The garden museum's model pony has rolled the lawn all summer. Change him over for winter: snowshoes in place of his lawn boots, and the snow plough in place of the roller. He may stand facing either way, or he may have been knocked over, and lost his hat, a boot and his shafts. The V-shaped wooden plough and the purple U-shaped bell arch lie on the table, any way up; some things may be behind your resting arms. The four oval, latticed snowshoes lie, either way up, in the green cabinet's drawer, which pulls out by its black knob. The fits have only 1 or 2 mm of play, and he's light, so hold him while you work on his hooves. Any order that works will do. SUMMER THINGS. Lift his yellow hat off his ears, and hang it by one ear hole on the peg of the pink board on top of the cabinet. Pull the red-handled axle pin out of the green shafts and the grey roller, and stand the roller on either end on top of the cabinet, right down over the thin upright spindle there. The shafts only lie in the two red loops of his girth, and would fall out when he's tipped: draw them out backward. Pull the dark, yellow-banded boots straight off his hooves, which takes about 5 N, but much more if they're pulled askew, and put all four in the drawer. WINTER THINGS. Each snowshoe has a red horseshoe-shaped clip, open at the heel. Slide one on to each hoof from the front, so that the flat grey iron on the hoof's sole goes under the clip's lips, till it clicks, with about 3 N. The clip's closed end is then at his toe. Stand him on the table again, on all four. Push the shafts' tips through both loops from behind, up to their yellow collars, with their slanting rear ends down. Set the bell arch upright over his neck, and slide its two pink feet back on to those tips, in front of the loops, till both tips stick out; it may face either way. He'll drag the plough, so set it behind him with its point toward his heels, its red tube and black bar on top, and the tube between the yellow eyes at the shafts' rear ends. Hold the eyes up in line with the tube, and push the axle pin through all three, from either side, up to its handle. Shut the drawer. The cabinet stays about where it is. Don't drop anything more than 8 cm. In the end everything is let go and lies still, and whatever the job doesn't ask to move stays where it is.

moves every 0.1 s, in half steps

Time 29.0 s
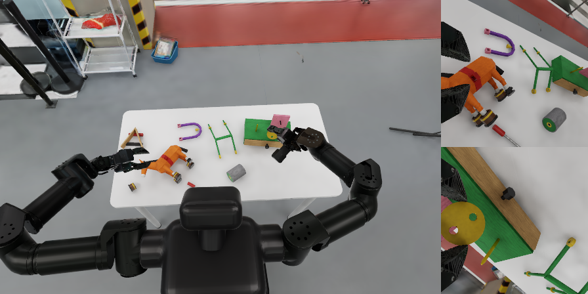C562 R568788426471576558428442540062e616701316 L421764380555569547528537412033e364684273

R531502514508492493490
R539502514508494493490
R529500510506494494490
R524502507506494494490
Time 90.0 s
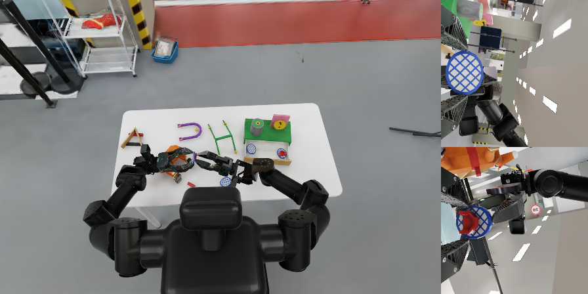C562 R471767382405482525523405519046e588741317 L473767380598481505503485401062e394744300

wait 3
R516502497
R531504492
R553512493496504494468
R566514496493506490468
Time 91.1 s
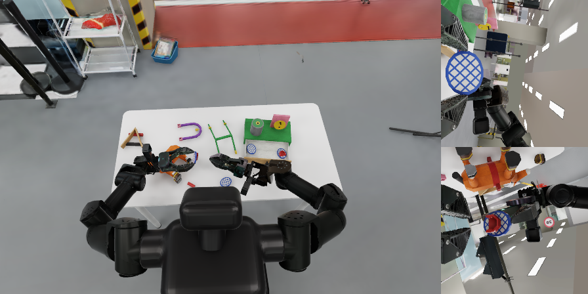C562 R490771383406496533514405527014e602734311 L475768381599487508506484401062e392743299

R553514511487510483500 L531522488495498516490
R557518514483510481500 L541532489493496524490
R553516515485510483500 L535524486495498520490
R551514515485510481500 L539524486495498522490
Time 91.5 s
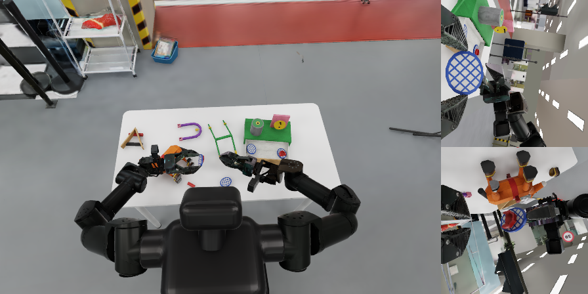C562 R500775387409512539504407537014e609728307 L481773380599502512512482402062e388740297

R557518516483510479500 L545532491494494528490
R551512515487510483500e523476479 L541522487497496522490
R551512515487510483500e521478479 L541522485497498522490
R557518516481512479500 L545532489494494528490
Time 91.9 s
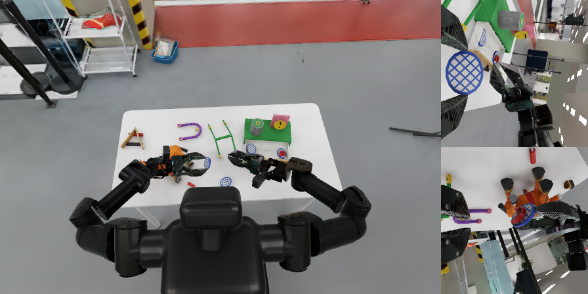C562 R512779390415529544495412548014e614723303 L489780379596520517521481404062e385737298

R553514517485510481500 L541520489495496522490
R549510515487508483500 L541520485495498522490
R559516518483512479500 L543532489494494528490
R553512519487510481500 L543522489497498522490
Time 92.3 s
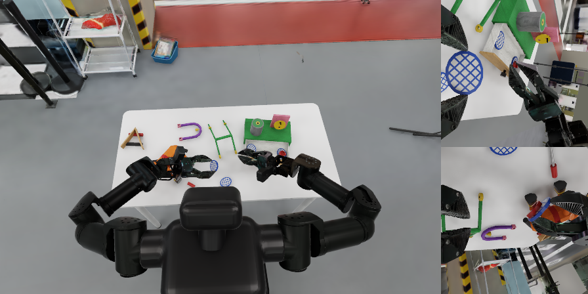C562 R523783394424546546487420558014e618717301 L497785377591537520528482406062e386735300

R547508517487508483500 L545520487497498522490
R559516520483512479500 L545530491494494528490
R553510519487510483500 L545518487497498522490
R549510517487510483500 L545518489497498522490e536518528
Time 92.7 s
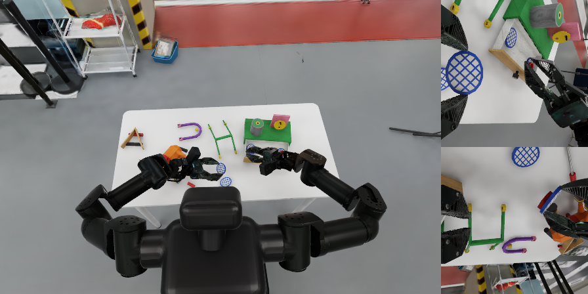C562 R534786397434560545481429568014e620713301 L504791376582553522535484408062e390737306

R559518520481512479500 L545530491494494528490e550524535
R551510517487510483500 L545516491497496520490
R549508519487510483500 L542516495497496520490
R561518520481512479500 L543532493494494528490
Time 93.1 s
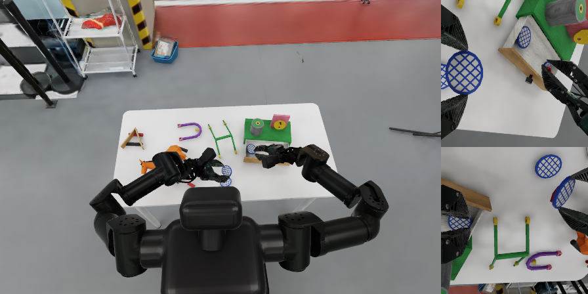C562 R546790400447574541478441578014e620711302 L512796375570568524542488410062e401741313

R549508521487510483500 L543522489495496522490
R549510521487510483500 L541522493497496522490
R559516520483512479500 L540532497494492528490
R549512521487510483500 L543520493495496522490
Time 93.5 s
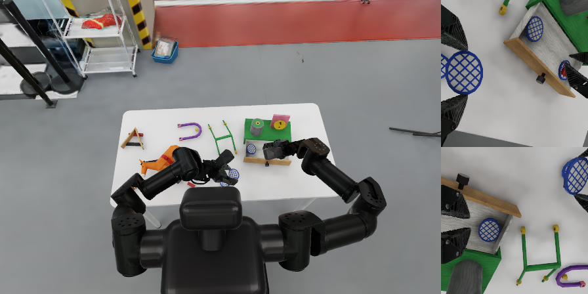C562 R557793404461585536477453585014e618712305 L520802373556579524548493412062e418745320

R549512519487510483500e485518519 L538522494495496522490
R561520518481512479500e480520525 L536532498494492526490
R549512519485510483500 L541524493495496520490e578492527
R549512521487510483500 L528530494495496516490e555482525
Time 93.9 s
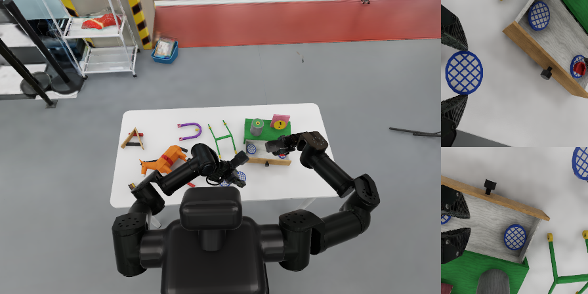C562 R568796407475593528477466591014e615715310 L528807372543587523552497415062e434745325

R553516519485512481500 L514538503499496518490
R549516517485512483500 L518536495497498514490
R537510514489508487500 L510532495498498508490
R533510512491506489500 L500528498e501482516
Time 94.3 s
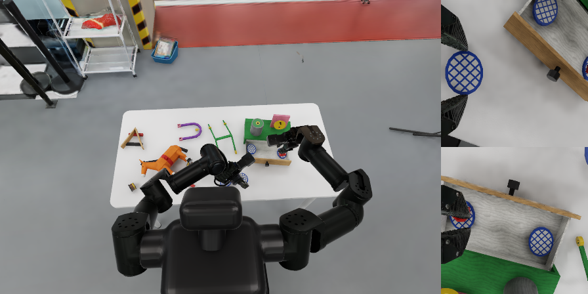C562 R578798410487597521481477595014e611716316 L531813371537590522554499416062e441743327

R527508510491506489500 L500524498e493478522
R522508507493504492500 L492522505502502506490
R516506507494504494500 L496518502
R512506503496502496500 L500512498
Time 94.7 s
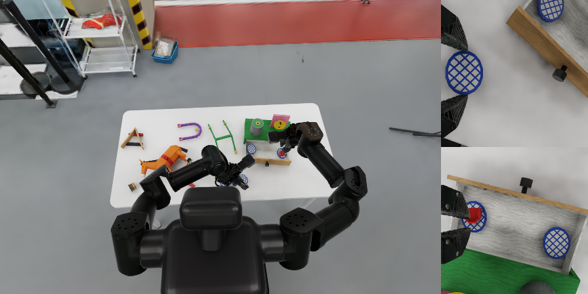C562 R582800411493598516483483597014e608716319 L530816372535591523554500416062e440741329

R508504502496502496500 L500510498e497486514
R512504503496502496500 L500512500e495482516
R512504505496502496500 L492514505
R514504503496502496500 L494514502
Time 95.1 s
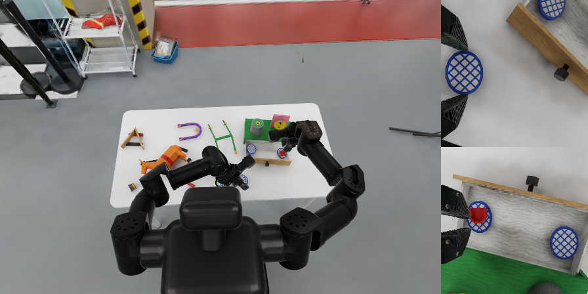C562 R585800412496599514484485598014e607717321 L531818372535591523553500415062e439739331

R506504500 L498508498
L498504500
hold
hold
hold
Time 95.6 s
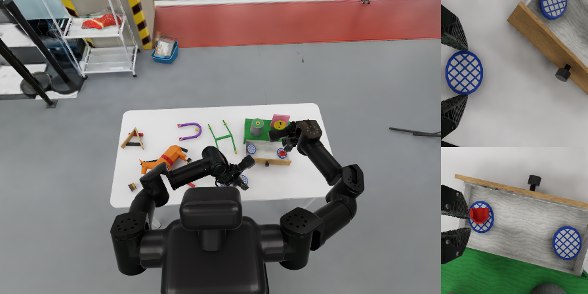C562 R585801412497599514484486598014e607717321 L531818372535591523553500416062e439739331

R498516500 L498502500500500502514
R498530502 L500502500500500502514
R498544502 L500500500500500500512
R500548504 L498500498500500500506
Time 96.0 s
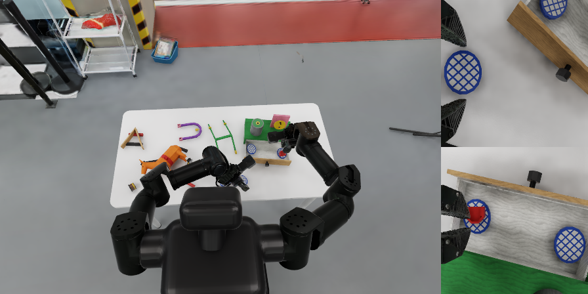C562 R585806413497599514484486598014e605719322 L531819372534591523554501416074e439739331

R500544504 L492482496
R500538502 L489464491e477486513
R500526500 L486452493e471482514
R500516500 L482450499
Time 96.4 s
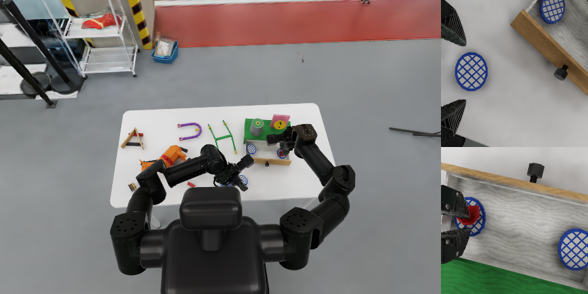C562 R585813413497599513484486598014e602721324 L528812370534591522554501416074e436737332

R500506500 L490468495
L498486502
R500502500500500500487
R500500500500500500487
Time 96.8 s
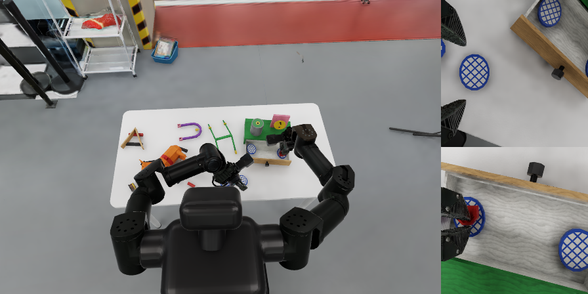C562 R585813413497599513484486598007e602721324 L527809369534591523553501415074e435737333

R500500500500500500492
hold
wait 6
R500490500
R500478500
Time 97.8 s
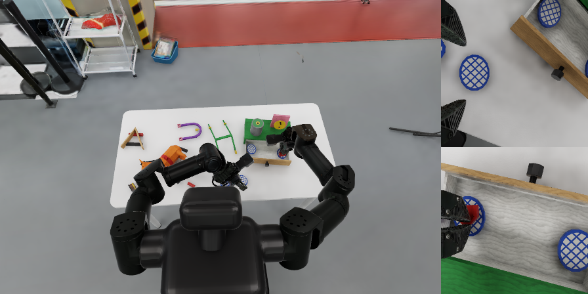C562 R585813413497599513484487598004e602721324 L527809370534591523554501416074e435737333

R502456500 Le491484511
R502444500 Le489482513
R500454502 L496502506
R500464502
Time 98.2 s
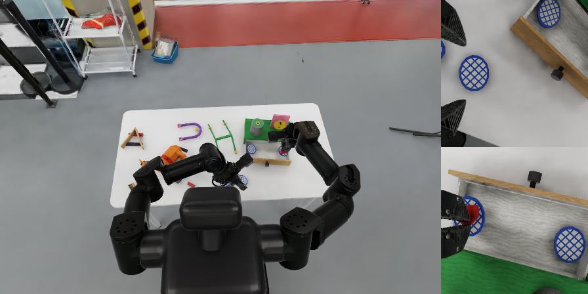C562 R585804413497599513484487598004e605718323 L527809370534591523553501415074e434735334

R500468500
R502468502
R500472502
R500478500 Le491486509
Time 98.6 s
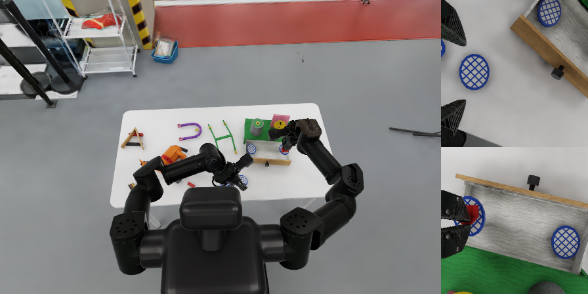C562 R585799412497599513483487598004e606716322 L528809369535591522553500415074e434734334

R500484502 Le491484509
R502486500 L498500504
R502484500
R502480500
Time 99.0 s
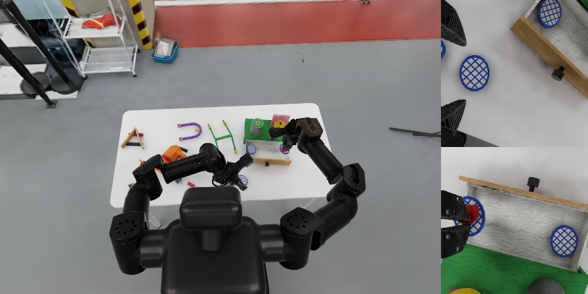C562 R585797412497599513483487598004e607715322 L527809370534591523553501416074e434733335

R500482502
R500490502
R502496502
hold
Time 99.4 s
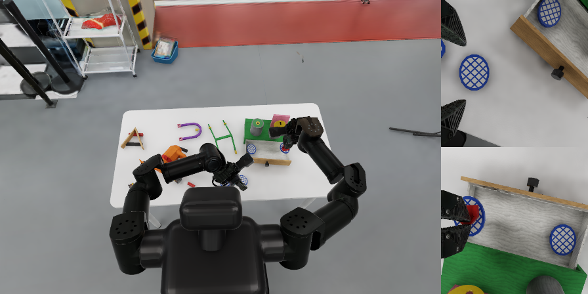C562 R585795412497599513484487598004e607715321 L527809370534591523553501415074e433732335

hold
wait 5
L490492503497498492487
L480486505491494483488
L465476514488490475490
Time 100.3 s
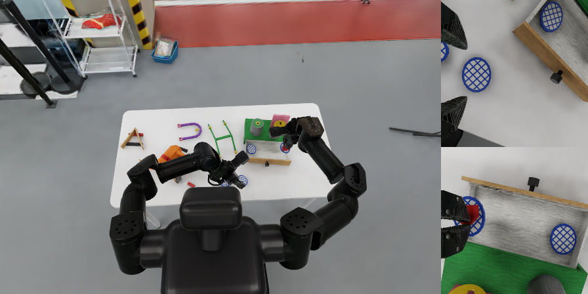C562 R585795412497599513484486598004e608715321 L525807370541589519555493417065e427732334

L463468512484488471500
L463472512486488475500
L474478506489492479500
L480482503489494481500
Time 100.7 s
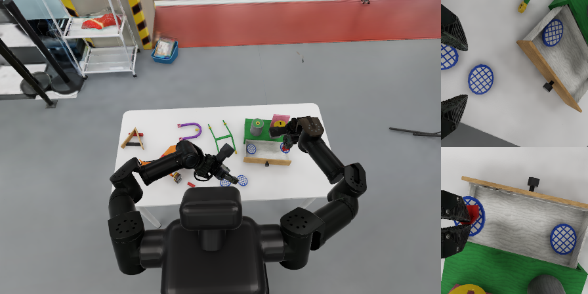C562 R585795412497599513484486598004e608715321 L519802372554583514558475423063e414732330

L480482507491492483500
L477480509491492483500
L480480505489494481500
L478482507489492483500
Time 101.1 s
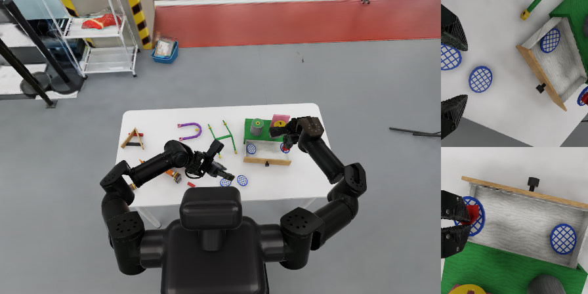C562 R585795412497599513484486598004e608715321 L515799373562577512558464427063e407732327

L476482506491492483500
L478482505491494483500
L476482506491494483500
L478482507489492483500
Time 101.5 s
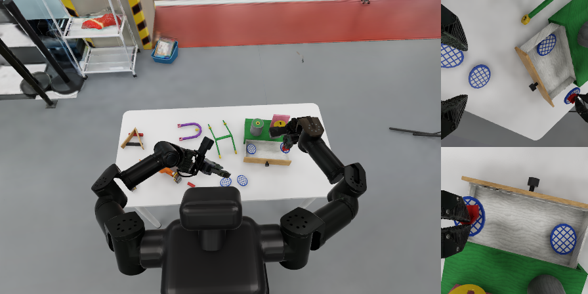C562 R585795412497599513484486598004e608715321 L510795374572569509556451433063e400731323

L473484508489492483500
R482496495501500508498 L475484508491492483500
R464492492503502518498 L475484508491492483500
R445488486502502526498 L476484506489492483500
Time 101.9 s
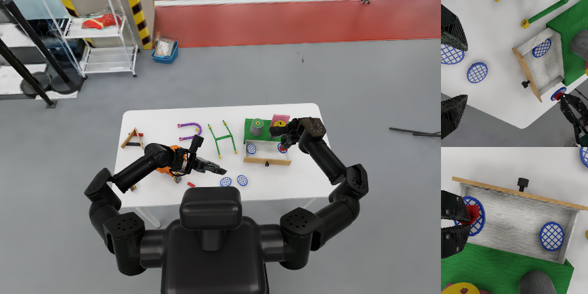C562 R580793411488598514486484598004e609715320 L506791376579560509552440440063e396731319

R433486482504504532498 L473484508489492483500
R459490487503502520498 L484492507495496490500
R461492486503502520498 L484492507495496492500
R439488484502502530498 L484486505493494488500
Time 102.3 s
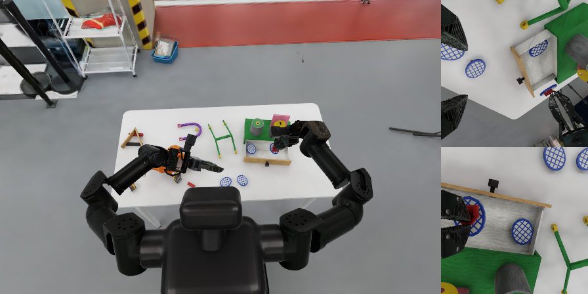C562 R569791409470594517492480598004e611715316 L503788377584554508549432445063e393731317

R455492485503502522498 L484490507495494490500
R455490487503502522498 L484492505493494490500
R439486482502502532498 L484486505491494485500
R453490485502502524498 L482492507495496490500
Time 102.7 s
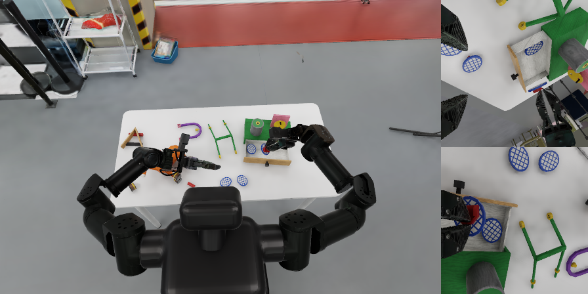C562 R558788406453586519497477597004e613716312 L499786378588547509545426450063e391731315

R455494485503502522498 L482492505495496490500
R437486482504502530498 L482486505493494488500
R453492483503502522498 L482492507495494492500
R455494483501502522498 L484490505495496490500
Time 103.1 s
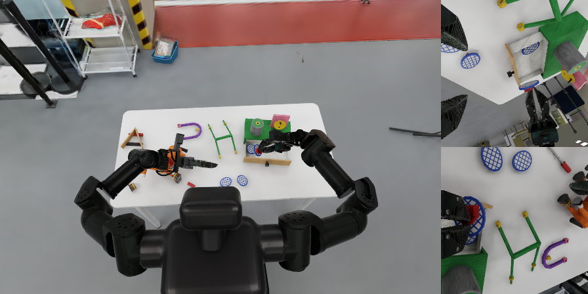C562 R548785403439576522503475597004e614718309 L497784379591541510540421455063e389731313

R439486484502502532498e497526480 L482486505491494485500
R453494485502502524498e497524482 L482492507493494490500
R451494483502502524498 L482492505495494490500
R437484482502502530498 L482484505493494488500
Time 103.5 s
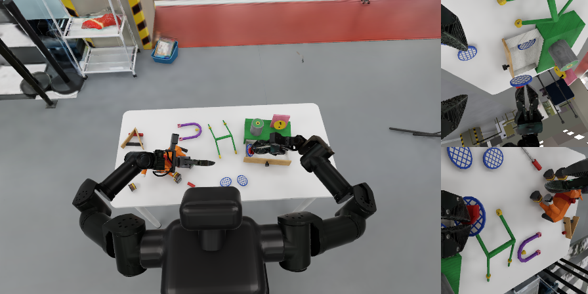C562 R537782401425562525510474596004e614722305 L494781380594533511535415460063e388731311

R449492483500502524498 L482492505493496492500
R449494483500502524498 L484490505493496490500
R437486482504504530498 L482486505493494486500
R449494483502502524498 L484492505495496490500
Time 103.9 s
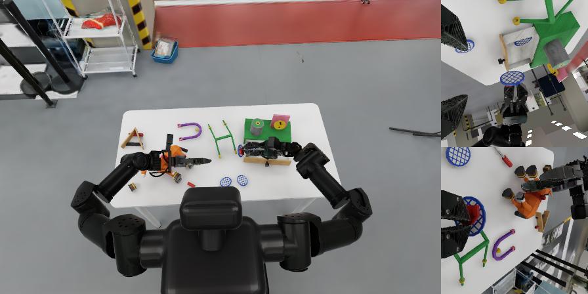C562 R526779398416546527517475595004e612727303 L490779381596526513529411465063e387731309

R451494481500500524498 L482492505493496492500
R441486484502502532498 L482486505491494487500
R451494485500502524498 L484490505495496490500e501510488
R451496483500504524498 L482494503495496490500
